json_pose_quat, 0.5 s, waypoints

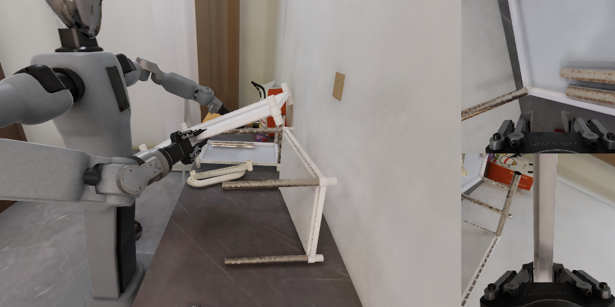R 400 -149 389, 48 88 7, -39 14 91, 21. L 505 627 155, 76 9 -64, -65 17 -74, 39. Camera 514 -856 646, -5 91 -41, 100 6 0
{"right": {"position": [0.400, -0.149, 0.389], "rotation": [0.323, 0.028, 0.681, 0.656], "gripper": 0.021}, "left": {"position": [0.505, 0.627, 0.155], "rotation": [0.348, -0.600, 0.679, -0.239], "gripper": 0.039}}

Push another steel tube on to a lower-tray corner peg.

{"right": {"rotation": [0.324, 0.028, 0.681, 0.656], "gripper": 0.000}, "left": {"position": [0.504, 0.632, 0.106], "rotation": [0.242, -0.765, 0.496, -0.333], "gripper": 0.038}}
